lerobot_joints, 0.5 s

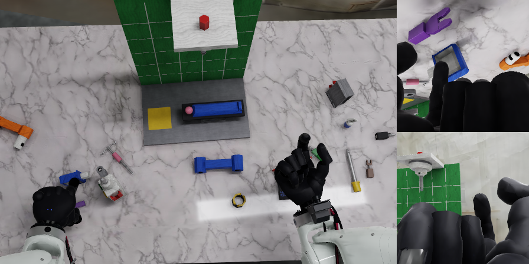R joints -4 -32 -66 -118 -162 -31 76, 395 -269 283, 68 -39 63, -67 -67 31, 20, tips -13 -143 195, -2 -163 187, -30 -137 94, -13 -136 82, 2 -128 80. L joints 38 -14 30 -118 11 54 36, 308 294 56, 7 -19 -98, 94 33 0, 30, tips -34 147 187, -23 176 182, -29 139 85, -18 136 76, 1 130 70. Camera 165 -24 1124, 29 0 -96, -2 -100 0
{"right_j1.pos": -4.4, "right_j2.pos": -32.0, "right_j3.pos": -66.2, "right_j4.pos": -117.6, "right_j5.pos": -161.7, "right_j6.pos": -30.9, "right_j7.pos": 76.0, "right_grip.pos": 21, "right_thumb_x.pos": -12.7, "right_thumb_y.pos": -143.2, "right_thumb_z.pos": 194.6, "right_index_x.pos": -2.3, "right_index_y.pos": -162.6, "right_index_z.pos": 187.1, "right_middle_x.pos": -29.7, "right_middle_y.pos": -137.5, "right_middle_z.pos": 94.5, "right_ring_x.pos": -13.3, "right_ring_y.pos": -136.2, "right_ring_z.pos": 82.5, "right_little_x.pos": 1.9, "right_little_y.pos": -128.4, "right_little_z.pos": 80.2, "left_j1.pos": 38.3, "left_j2.pos": -14.3, "left_j3.pos": 29.8, "left_j4.pos": -118.0, "left_j5.pos": 10.6, "left_j6.pos": 54.1, "left_j7.pos": 35.9, "left_grip.pos": 31, "left_thumb_x.pos": -34.4, "left_thumb_y.pos": 147.1, "left_thumb_z.pos": 186.8, "left_index_x.pos": -23.5, "left_index_y.pos": 175.8, "left_index_z.pos": 182.2, "left_middle_x.pos": -28.9, "left_middle_y.pos": 138.8, "left_middle_z.pos": 85.5, "left_ring_x.pos": -17.9, "left_ring_y.pos": 135.7, "left_ring_z.pos": 75.6, "left_little_x.pos": 1.0, "left_little_y.pos": 130.2, "left_little_z.pos": 69.6}

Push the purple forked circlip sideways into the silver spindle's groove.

{"right_j1.pos": -4.4, "right_j2.pos": -32.0, "right_j3.pos": -66.2, "right_j4.pos": -117.6, "right_j5.pos": -161.7, "right_j6.pos": -30.9, "right_j7.pos": 76.0, "right_grip.pos": 24, "right_thumb_x.pos": -12.2, "right_thumb_y.pos": -143.4, "right_thumb_z.pos": 194.4, "right_index_x.pos": -2.2, "right_index_y.pos": -162.2, "right_index_z.pos": 186.8, "right_middle_x.pos": -29.7, "right_middle_y.pos": -137.5, "right_middle_z.pos": 94.5, "right_ring_x.pos": -13.3, "right_ring_y.pos": -136.2, "right_ring_z.pos": 82.5, "right_little_x.pos": 1.9, "right_little_y.pos": -128.4, "right_little_z.pos": 80.1, "left_j1.pos": 41.3, "left_j2.pos": -18.2, "left_j3.pos": 28.5, "left_j4.pos": -114.0, "left_j5.pos": 7.3, "left_j6.pos": 53.8, "left_j7.pos": 39.2, "left_grip.pos": 30, "left_thumb_x.pos": -34.5, "left_thumb_y.pos": 146.9, "left_thumb_z.pos": 186.9, "left_index_x.pos": -23.5, "left_index_y.pos": 175.8, "left_index_z.pos": 182.2, "left_middle_x.pos": -28.9, "left_middle_y.pos": 138.8, "left_middle_z.pos": 85.5, "left_ring_x.pos": -17.9, "left_ring_y.pos": 135.7, "left_ring_z.pos": 75.6, "left_little_x.pos": 0.9, "left_little_y.pos": 130.2, "left_little_z.pos": 69.6}
